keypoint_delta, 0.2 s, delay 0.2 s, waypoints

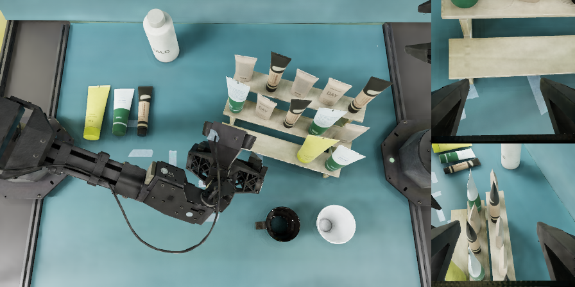R 257 374 258, -79 50 35, 41 0 91, 62. L 27 675 174, 31 70 64, 93 -9 -35, 59. Camera 778, -3 96 27, 100 3 0

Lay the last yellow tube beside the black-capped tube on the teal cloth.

R500501500500499499500499499 L549503456523455521519453536
